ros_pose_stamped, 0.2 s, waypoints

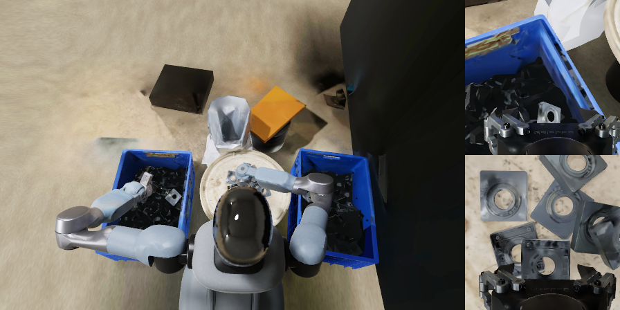R 405 -36 39, 0 1 -100, -16 -99 -1, 97. L 428 414 68, 45 -21 -87, -42 -91 0, 96. Camera -129 30 1471, 48 0 -87, 3 -100 2
right_pose: {position: {x: 0.4046, y: -0.0361, z: 0.0390}, orientation: {x: -0.997, y: 0.080, z: 0.000, w: 0.004}}
right_gripper: {position: 0.0972}
left_pose: {position: {x: 0.4276, y: 0.4141, z: 0.0683}, orientation: {x: 0.943, y: -0.209, z: 0.251, w: 0.055}}
left_gripper: {position: 0.0963}

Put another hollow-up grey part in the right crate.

right_pose: {position: {x: 0.4056, y: -0.0371, z: 0.0322}, orientation: {x: -0.997, y: 0.079, z: -0.001, w: 0.004}}
right_gripper: {position: 0.0969}
left_pose: {position: {x: 0.4278, y: 0.4143, z: 0.0686}, orientation: {x: 0.944, y: -0.209, z: 0.251, w: 0.055}}
left_gripper: {position: 0.0966}
